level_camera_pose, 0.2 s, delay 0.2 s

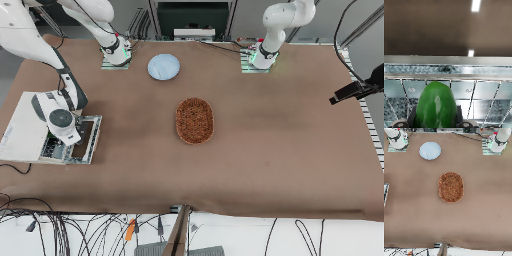R -714 816 238, -61 79 3, -5 1 -100, 38. Camera 923, 0 95 32, 100 0 0
R321704309439579503495501400038

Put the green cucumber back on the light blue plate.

R323702310439579504495501400000
